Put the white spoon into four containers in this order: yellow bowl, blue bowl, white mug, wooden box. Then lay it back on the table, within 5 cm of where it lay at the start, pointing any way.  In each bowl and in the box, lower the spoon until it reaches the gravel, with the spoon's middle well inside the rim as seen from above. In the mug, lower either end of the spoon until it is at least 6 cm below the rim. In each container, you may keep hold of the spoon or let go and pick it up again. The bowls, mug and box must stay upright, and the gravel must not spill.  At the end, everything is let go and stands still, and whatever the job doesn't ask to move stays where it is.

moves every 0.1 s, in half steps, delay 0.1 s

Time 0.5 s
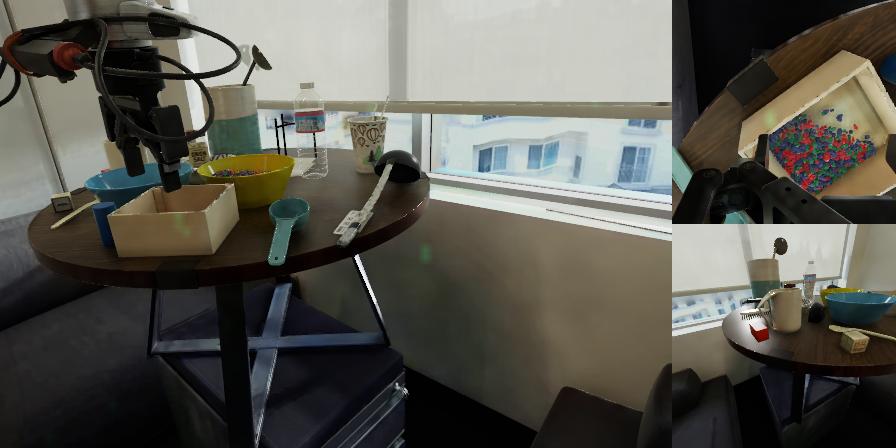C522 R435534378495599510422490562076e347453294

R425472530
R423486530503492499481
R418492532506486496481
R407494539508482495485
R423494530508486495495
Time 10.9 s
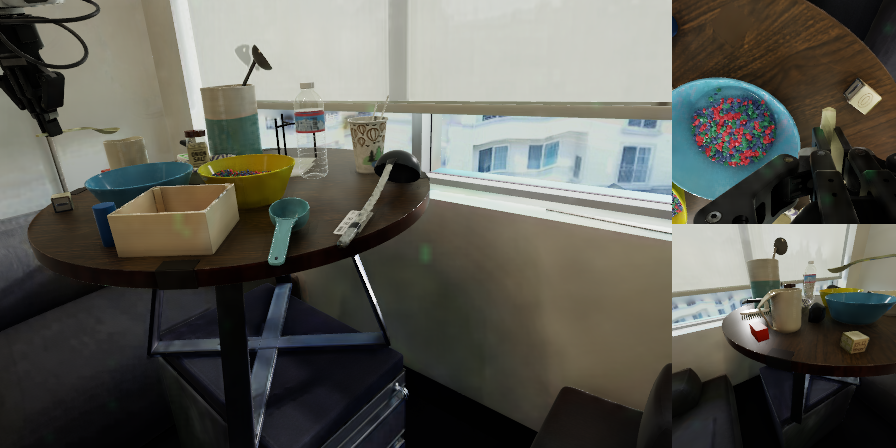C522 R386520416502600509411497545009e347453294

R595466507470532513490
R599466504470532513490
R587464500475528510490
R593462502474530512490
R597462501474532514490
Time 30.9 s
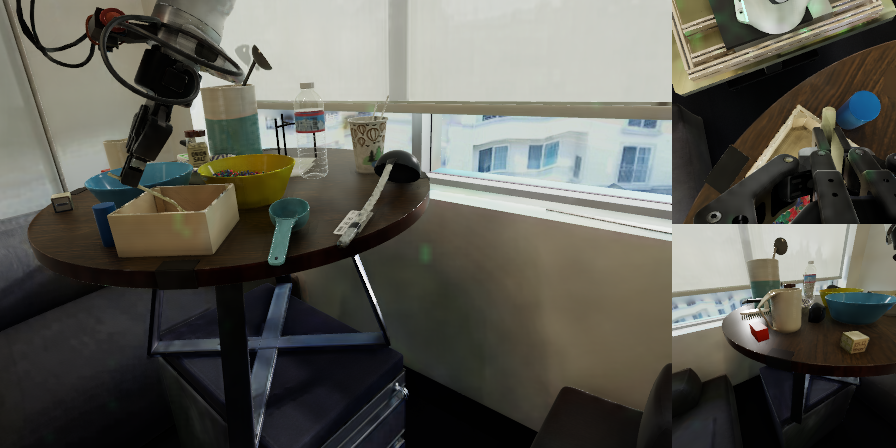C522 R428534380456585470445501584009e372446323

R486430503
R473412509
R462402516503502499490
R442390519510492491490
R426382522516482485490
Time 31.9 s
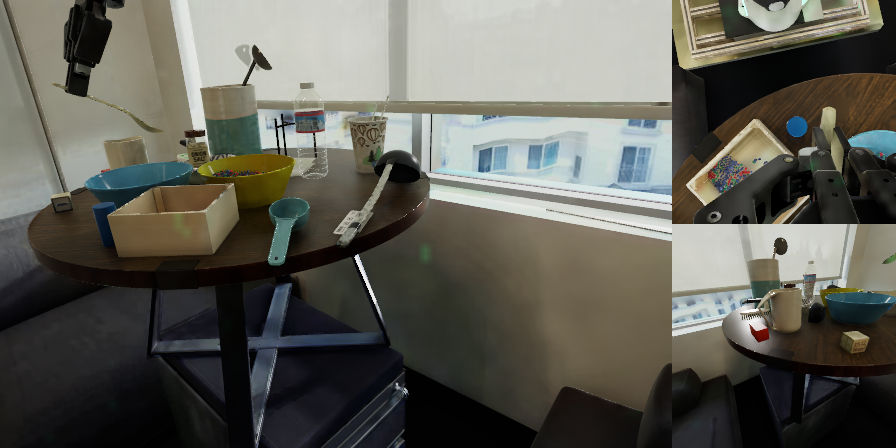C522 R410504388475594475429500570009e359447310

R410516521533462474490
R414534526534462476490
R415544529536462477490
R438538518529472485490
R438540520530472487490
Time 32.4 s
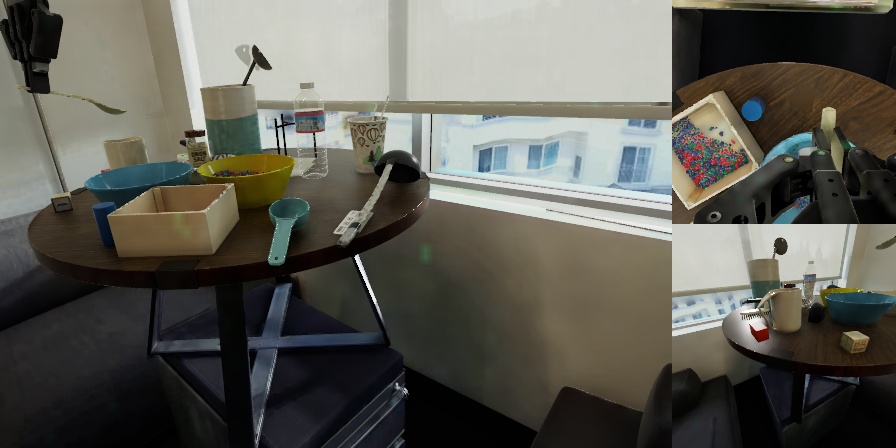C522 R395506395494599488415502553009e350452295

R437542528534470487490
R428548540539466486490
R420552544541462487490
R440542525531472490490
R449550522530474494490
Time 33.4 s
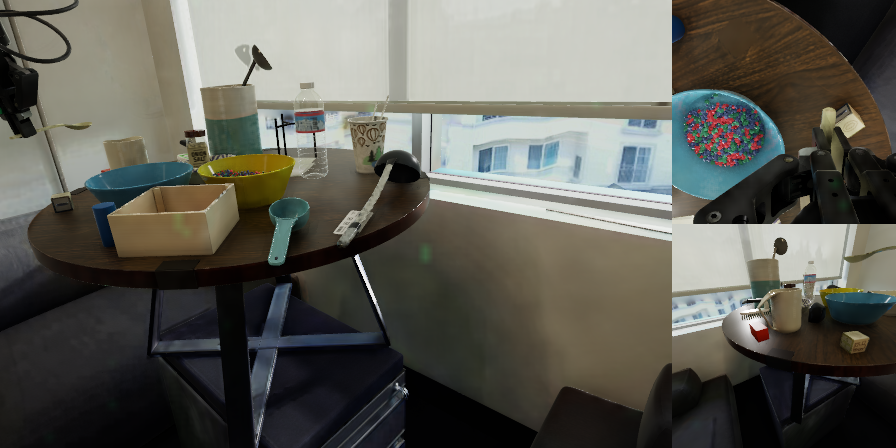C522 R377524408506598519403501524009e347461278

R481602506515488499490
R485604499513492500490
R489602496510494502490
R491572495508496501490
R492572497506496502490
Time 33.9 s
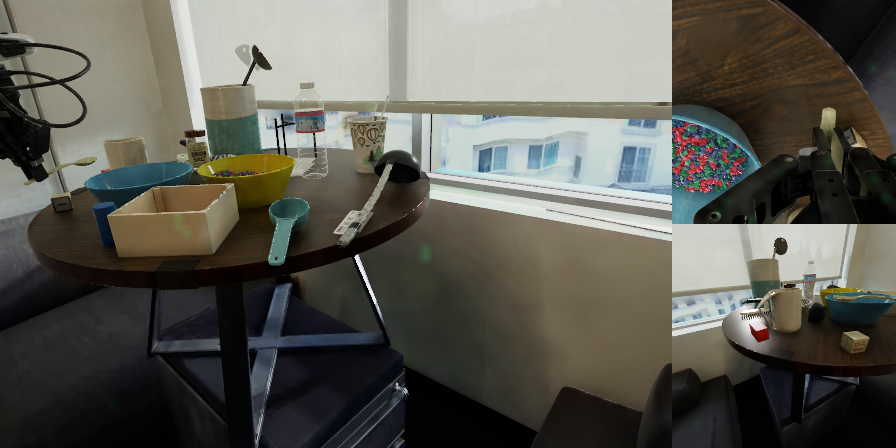C522 R375542409506597523402501521009e348461277

R491570501503496503490
R489568502501496504490
R489564502
R490558505499496504490
R490542505
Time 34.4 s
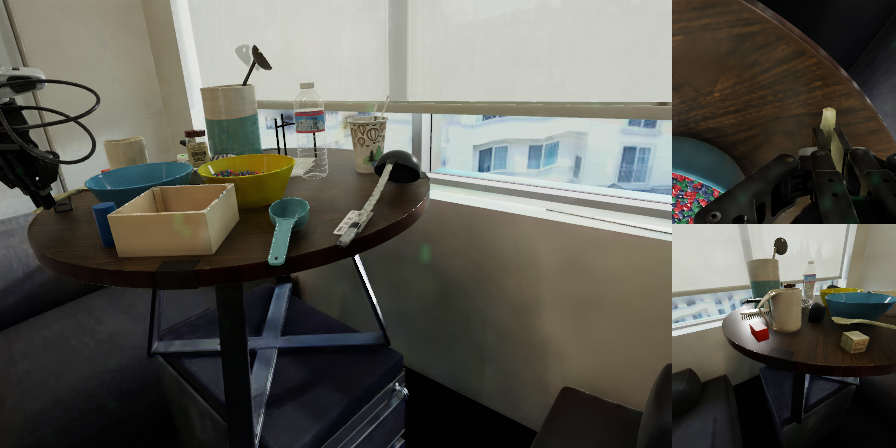C522 R376552408505598521402501520009e349460280

R490532505
R490526505501498504490
R490524503
R490524503
R490524503
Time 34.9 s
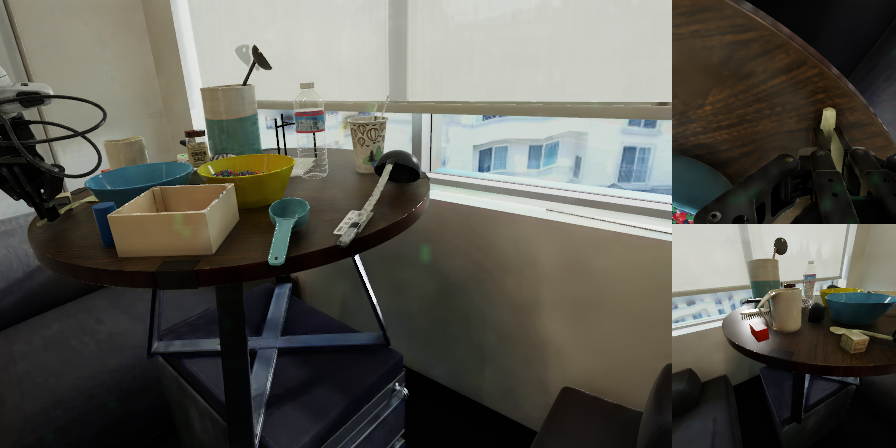C522 R375556408505598519402501520009e350457283

R490526503501498503490
R500500500500500500490
R500500500
hold
hold
R500500500500500500519
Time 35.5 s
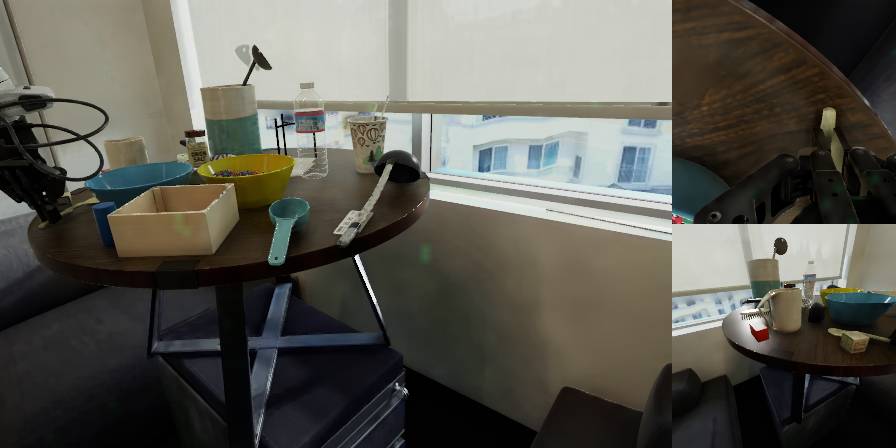C522 R375557409505598519402501520009e350457284

R500500500500500500519
R500500500500500500519
R501500498500500500509
hold
hold
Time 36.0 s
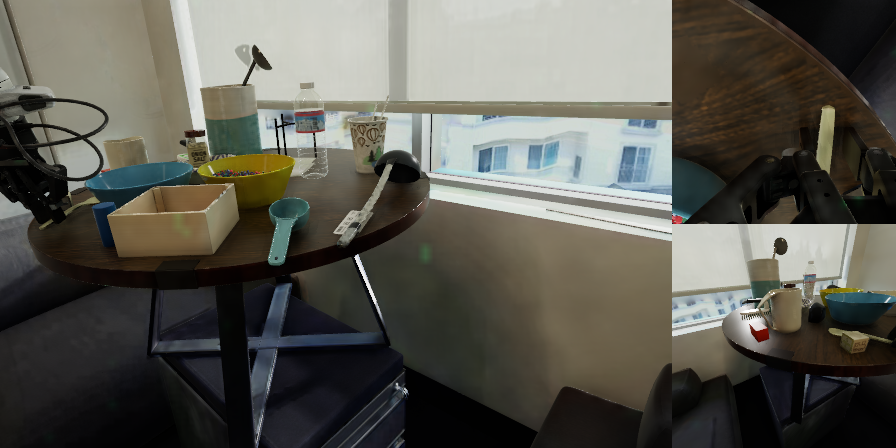C522 R375557409505598519402501520029e350457284

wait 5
R498478499
R500456500
R500420500500500500532
R501394498500500500532
R504382495502500501540
R505380493503500499540
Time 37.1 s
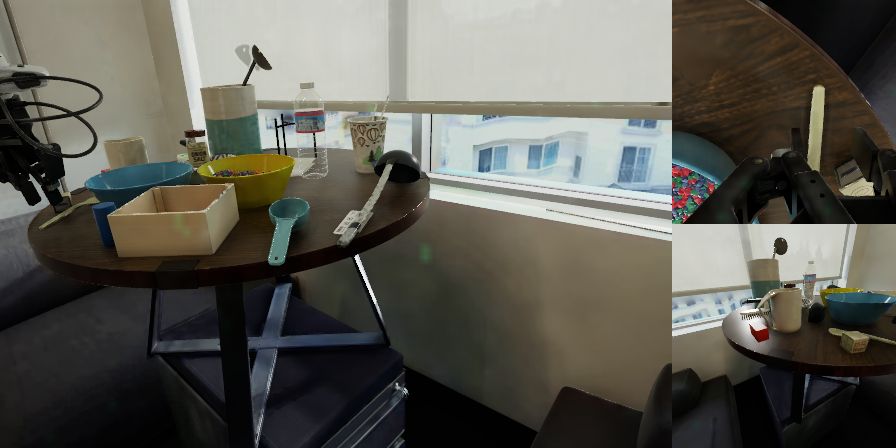C522 R374545410504598519402500520051e348459282

R509416493503500499536
R512452491501500498526
R512482491499500497517
R513496492499498497507
R513498492
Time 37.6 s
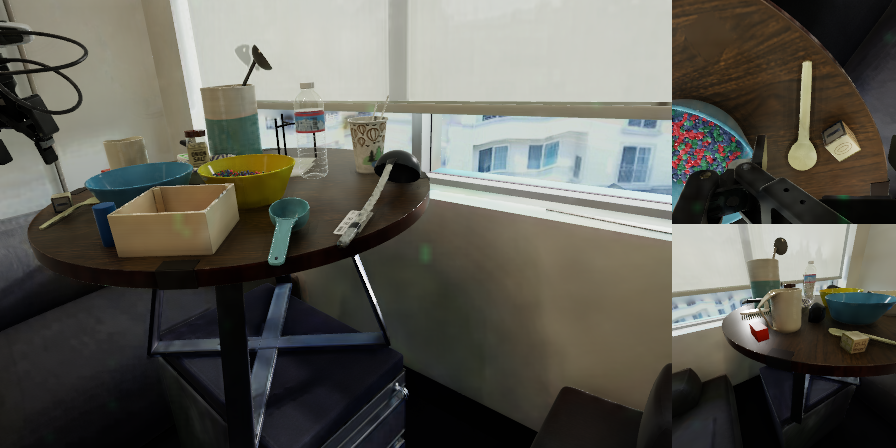C522 R374534410504598520402500521087e347461278

R513498494
R508498495
R504498495
hold
hold
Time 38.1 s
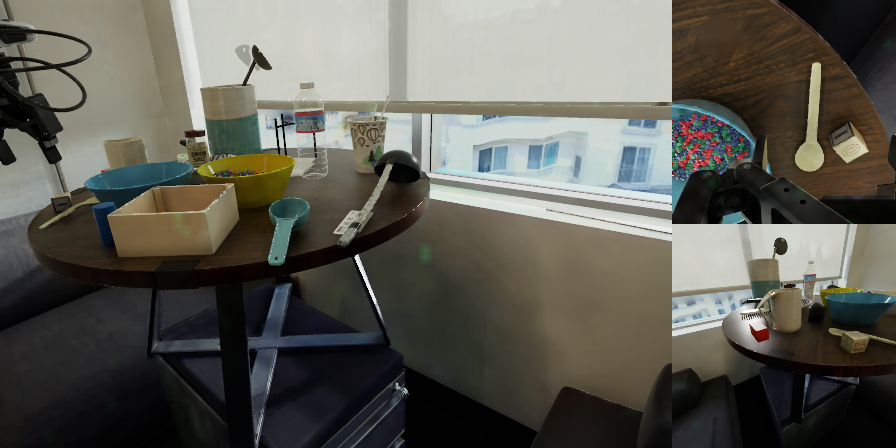C522 R376534409505598520402501520087e347461278

R496500501
R496500501
R496502501
hold
hold
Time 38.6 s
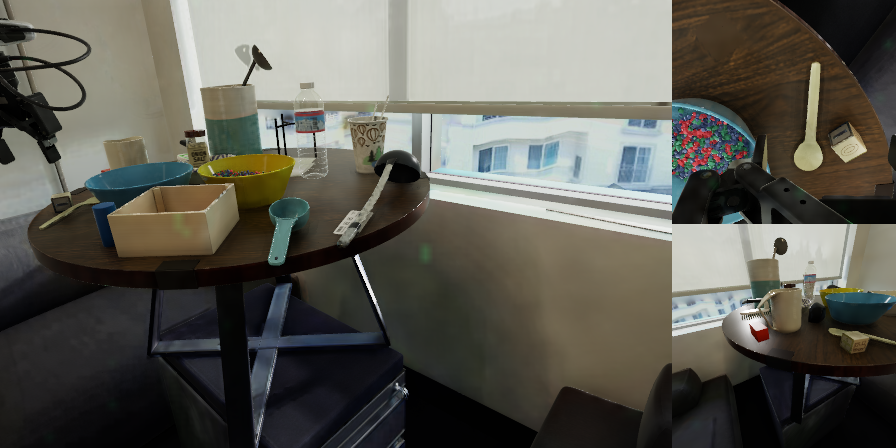C522 R375534409505598520402501519087e348461278

hold
hold
hold
hold
hold
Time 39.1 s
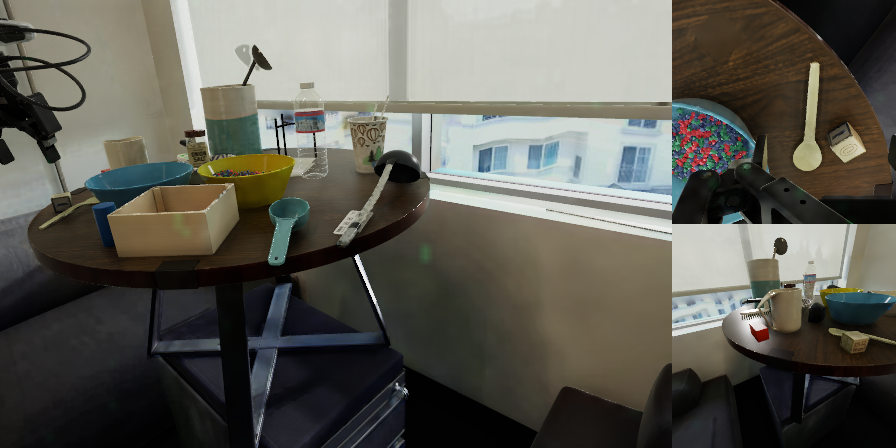C522 R375534409505598520402501519087e348461278

hold
hold
hold
hold
hold
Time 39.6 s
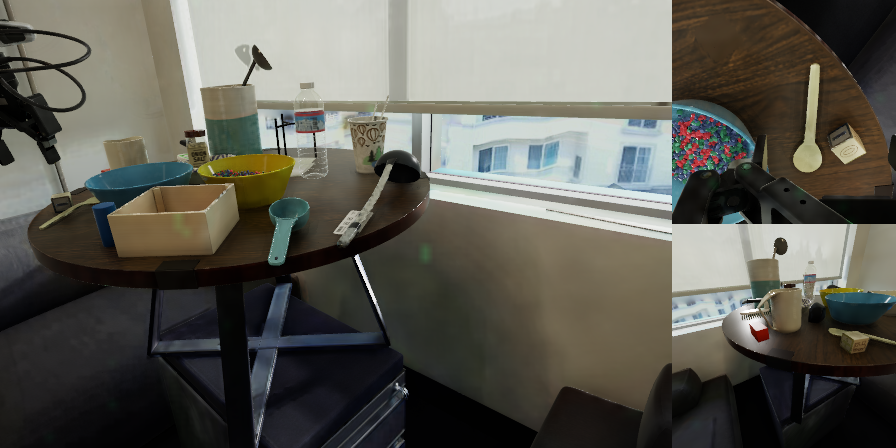C522 R375534409505598520402501519087e348461278

hold
hold
hold
hold
hold
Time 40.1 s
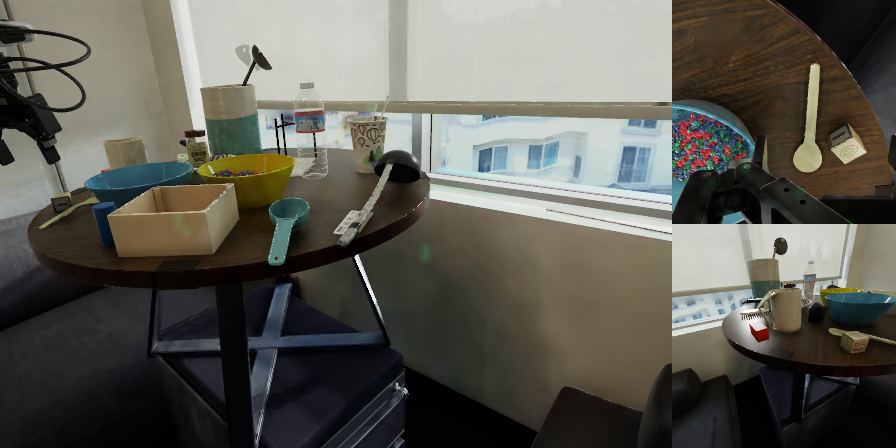C522 R375534409505598520402501520087e348461278

done
